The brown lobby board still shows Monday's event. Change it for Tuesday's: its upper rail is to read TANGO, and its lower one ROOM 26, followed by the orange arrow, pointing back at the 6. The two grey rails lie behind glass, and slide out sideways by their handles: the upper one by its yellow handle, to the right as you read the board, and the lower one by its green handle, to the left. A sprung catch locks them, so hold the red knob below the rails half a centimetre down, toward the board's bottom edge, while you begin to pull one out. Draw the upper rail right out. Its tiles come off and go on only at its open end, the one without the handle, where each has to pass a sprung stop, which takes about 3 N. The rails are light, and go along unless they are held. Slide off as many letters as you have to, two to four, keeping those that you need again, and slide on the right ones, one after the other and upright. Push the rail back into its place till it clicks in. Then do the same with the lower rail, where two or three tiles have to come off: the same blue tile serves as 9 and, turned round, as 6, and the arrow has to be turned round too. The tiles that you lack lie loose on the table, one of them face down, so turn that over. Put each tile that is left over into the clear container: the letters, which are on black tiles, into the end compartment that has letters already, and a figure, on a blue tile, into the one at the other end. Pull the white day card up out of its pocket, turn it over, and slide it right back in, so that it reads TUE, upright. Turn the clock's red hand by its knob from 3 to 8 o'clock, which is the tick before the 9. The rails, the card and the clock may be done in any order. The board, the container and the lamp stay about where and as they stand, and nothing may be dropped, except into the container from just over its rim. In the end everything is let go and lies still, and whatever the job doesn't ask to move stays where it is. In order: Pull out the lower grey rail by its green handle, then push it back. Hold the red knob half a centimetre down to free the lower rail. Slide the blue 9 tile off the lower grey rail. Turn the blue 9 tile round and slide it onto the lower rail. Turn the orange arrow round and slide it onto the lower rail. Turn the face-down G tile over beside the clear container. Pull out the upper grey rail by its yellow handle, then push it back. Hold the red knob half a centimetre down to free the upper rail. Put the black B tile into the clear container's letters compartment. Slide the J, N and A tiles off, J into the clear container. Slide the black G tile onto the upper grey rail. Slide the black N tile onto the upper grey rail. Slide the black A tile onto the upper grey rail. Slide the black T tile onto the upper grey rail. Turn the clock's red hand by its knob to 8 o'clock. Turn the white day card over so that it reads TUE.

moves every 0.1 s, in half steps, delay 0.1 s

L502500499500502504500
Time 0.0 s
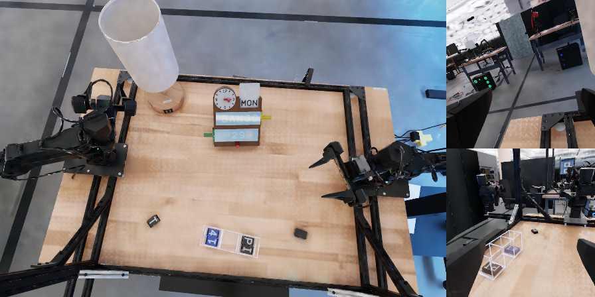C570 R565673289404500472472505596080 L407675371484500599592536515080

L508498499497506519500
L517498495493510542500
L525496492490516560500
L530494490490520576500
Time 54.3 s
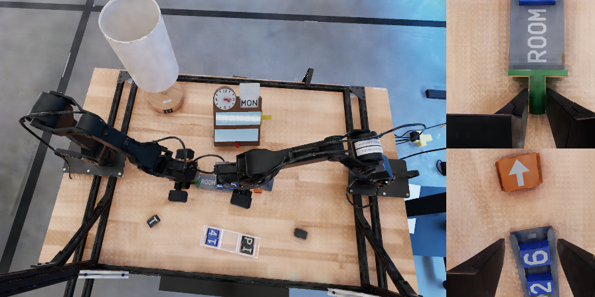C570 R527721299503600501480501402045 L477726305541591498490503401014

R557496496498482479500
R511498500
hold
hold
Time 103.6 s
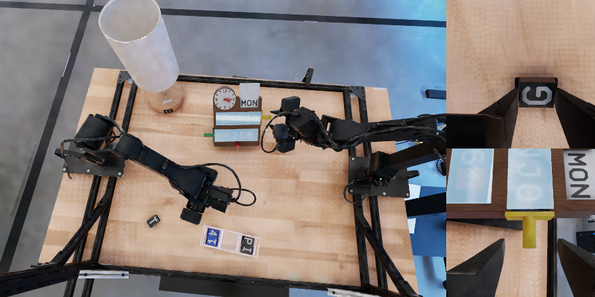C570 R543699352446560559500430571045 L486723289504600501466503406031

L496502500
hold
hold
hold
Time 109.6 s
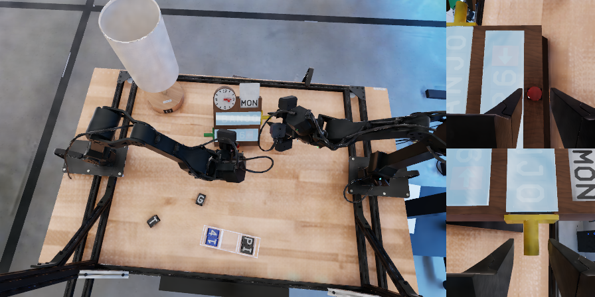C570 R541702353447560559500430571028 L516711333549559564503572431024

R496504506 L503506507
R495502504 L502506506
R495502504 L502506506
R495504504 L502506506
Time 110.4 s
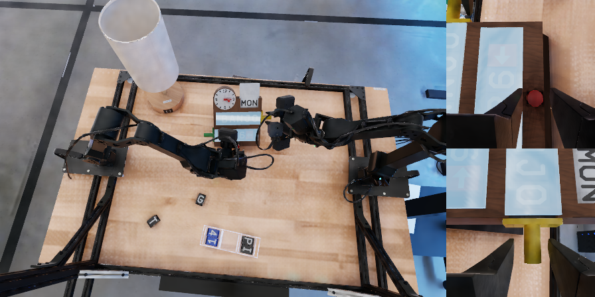C570 R540703355447560559500430571028 L517713335548560564503572431024

L501502497
R498500501500500500472 L501502497
R500500500500500500472 L500502496
R500500500500500500484 L502502495
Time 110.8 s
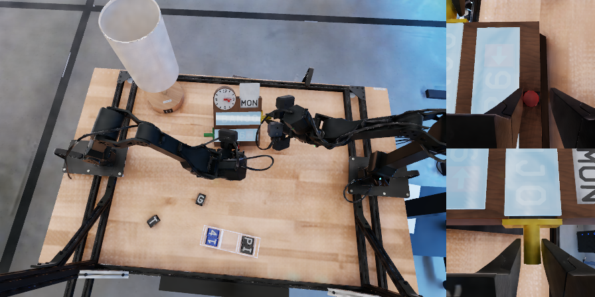C570 R540703355447560559500430571015 L517713334549560564502572431024

R500500500500500500487 L500504496
R500500500500500500487 L501502497
R500500500500500500487 L500502496
L500504496
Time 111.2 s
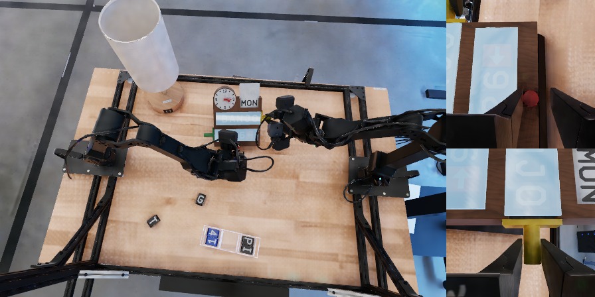C570 R540703355447560559500430571014 L517714334548559564503572431024

L502504495
L502504495
L501502497
hold
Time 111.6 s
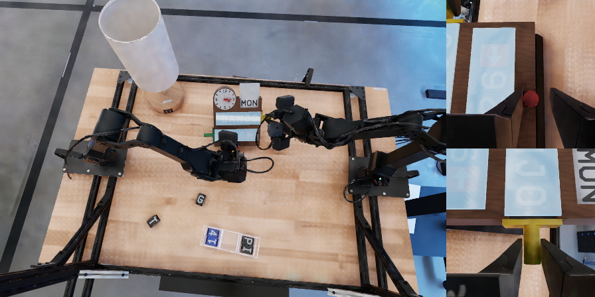C570 R540703355447560559500430571014 L517714333548559564503573431024

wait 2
R504500500
R509500501
R511500500
R509500501
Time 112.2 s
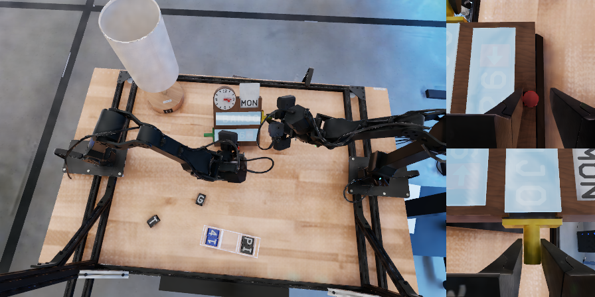C570 R541703355447560559500430571014 L517714333548559565503573431024

R509500501
R512500502
R507500501
hold
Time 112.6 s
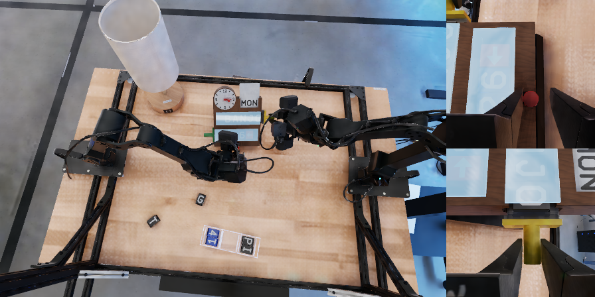C570 R543703355447561559500430572014 L517714333548559565503573431024

hold
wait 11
R513500499 L501496502
R526502500 L500492506
R530502500 L499490509
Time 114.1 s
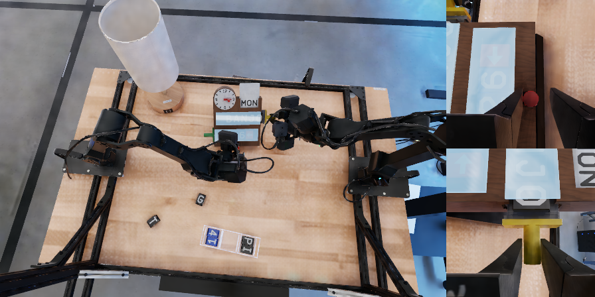C570 R544703355447561559500430571014 L517714334548559564503572431024

R530502500 L499486509
R522500500 L498492505
R522502500 L496490502
R526500500 L495488498
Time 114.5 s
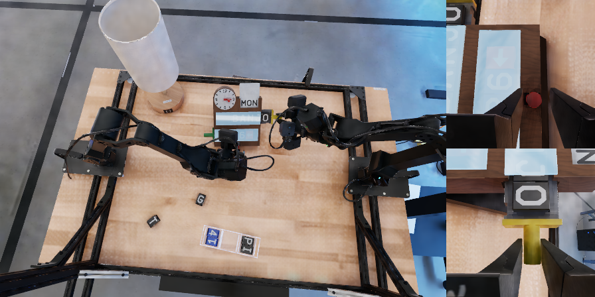C570 R550703355447560559500430571014 L517712334549560564503572430024

R530502500 L494484496
R530502500 L494486496
R530502500 L496484495
R522500500 L497488499
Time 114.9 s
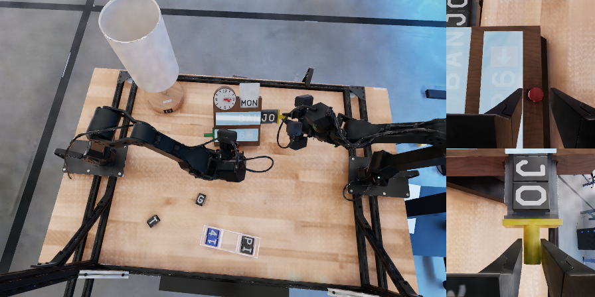C570 R555703355446560559500430571014 L516710333549560563502572431024

R522502500 L497488497
R524500501502500499490 L496488495
R529502501 L494486496
R530500500 L496484495
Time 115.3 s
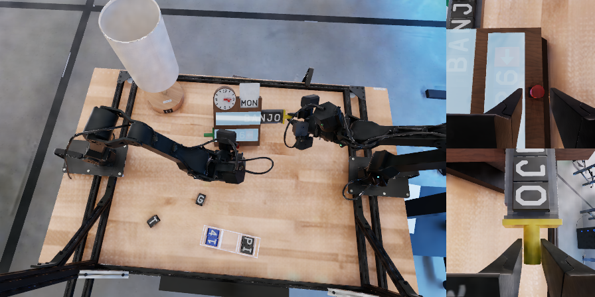C570 R560703355446560559500430571014 L515708331549560563502572431024

R530502500 L496484495
R522502500 L497488497
R520502501 L497494499500500500521
R523500499 L499498503500500500521
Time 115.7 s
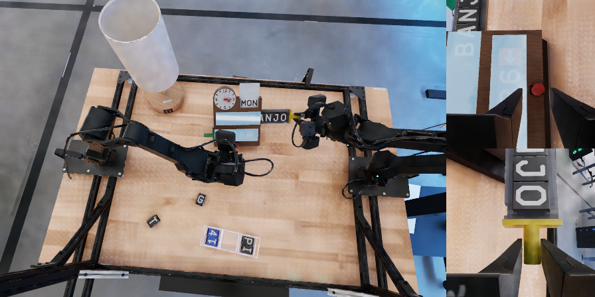C570 R565703356446560559500430571014 L515706330549560563502572431028

R528502499 L499498503502498499513
R526502500 L500498504
R522502502 L500498504
R520500501
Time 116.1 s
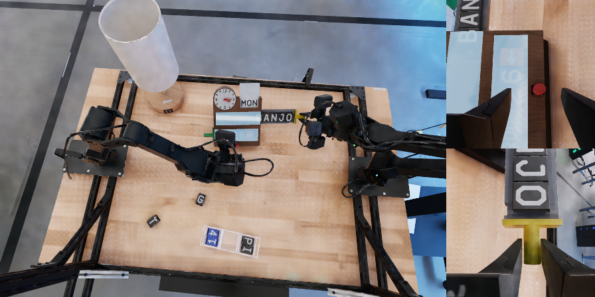C570 R570703356446560559500430571014 L515706330549559564503572431045

R515500500
R513500499
R513500499
R513500499
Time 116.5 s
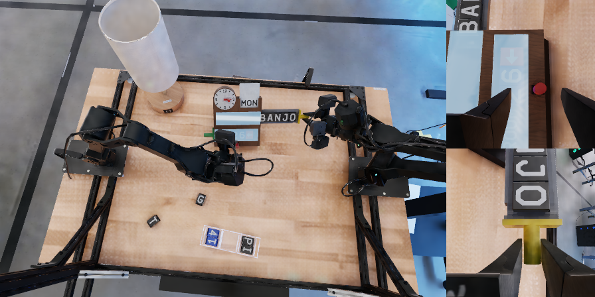C570 R573703356446560559500430571014 L515706330549559564503572431045

R513500501
R511500500501498497490
R511500500
R508500499
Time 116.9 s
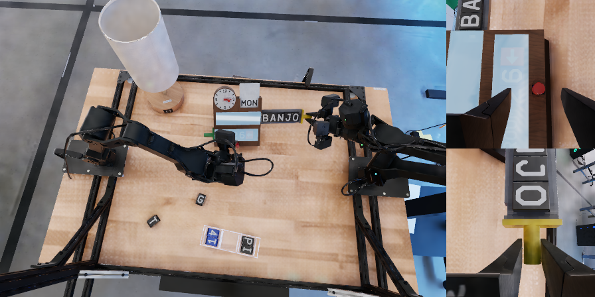C570 R575703356447560559499430571014 L515706330549559564503572431045

R508502499
R506502500
R506500500
R506500500
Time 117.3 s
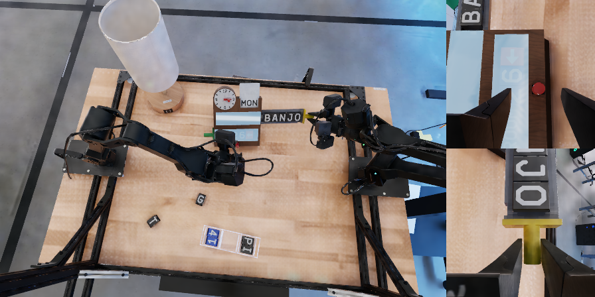C570 R577703356447560559499429571014 L515706330549559564503572431045

R504500500
R504500500
R504500500
R506500500
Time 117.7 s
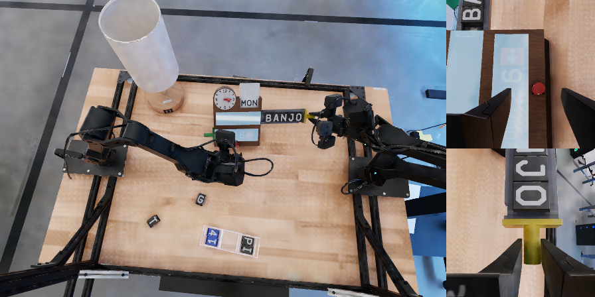C570 R578703356447561559499430571014 L514706330549559564503572431045

R504500498
R504500498
R504500500
R506500500
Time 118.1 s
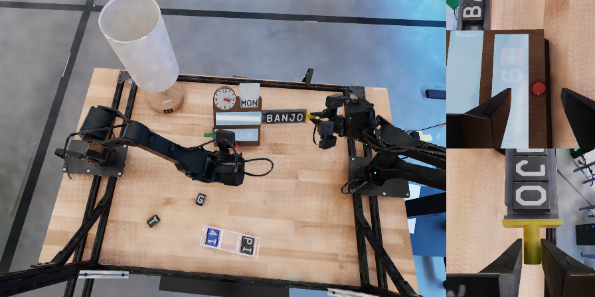C570 R579703356447561559499430571014 L514706330549559564503572431045

R506500500
hold
hold
hold
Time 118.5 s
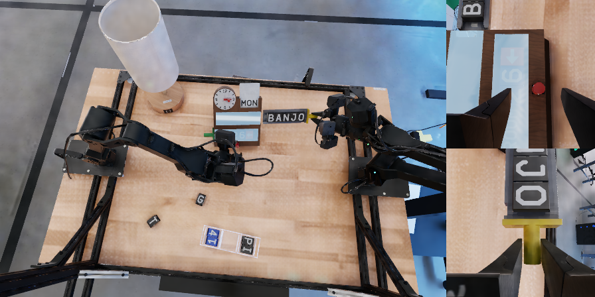C570 R580703356447561559499430571014 L514706330549559564503572431045

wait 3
R501506493496500500490
R504522479483496501490
R506542456467490499490
R510552435452486498490
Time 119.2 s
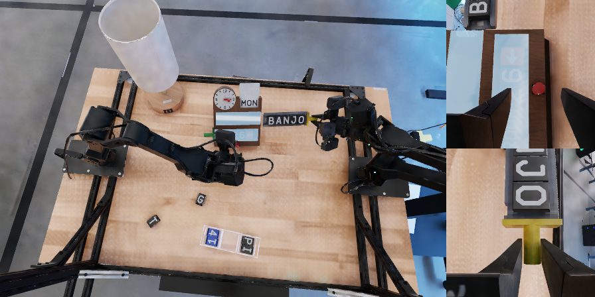C570 R580706353446565553497435576014 L514706330549559564503572431045

R514550419442486502490
R515542410436490507490
R513530406437494509490
R510516414441496509490
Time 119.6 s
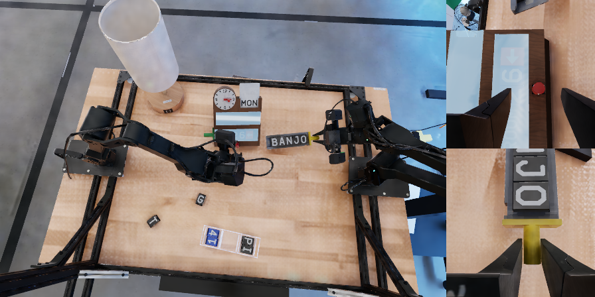C570 R583715336441578520492470595014 L514706330549559564503572431045

R507504432454498508490
R502498458470500506490
R502496484488500503490
R501498497
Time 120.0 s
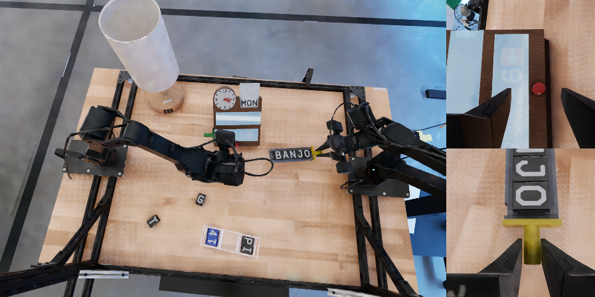C570 R584715324437578497492497600014 L514706330549559564503572431045

hold
hold
hold
R498500501
R493502499497500497490
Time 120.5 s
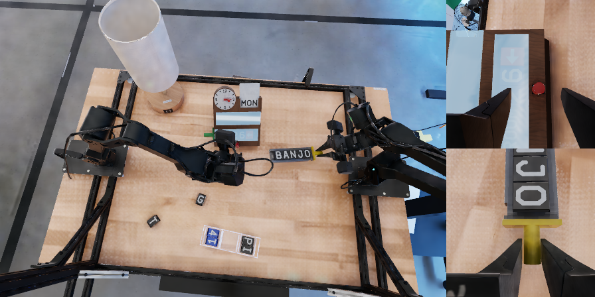C570 R584715324437578497492497600014 L514706330549559564503572431045

R487504499494502492490
R478504500493502488490
R470506500494504485490
R460508497496504484490
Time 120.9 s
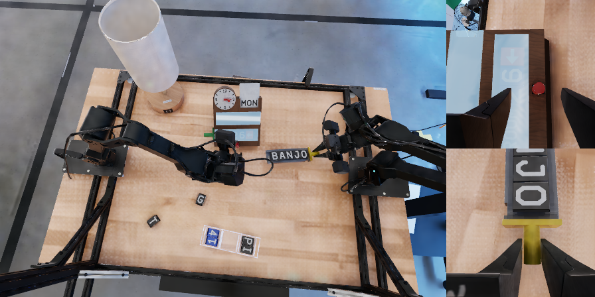C570 R581716323442581494492501600014 L514706330549559564503572431045

R451510492496506484490
R443510487499508487490
R435512479500508489490
R429514469501510491490
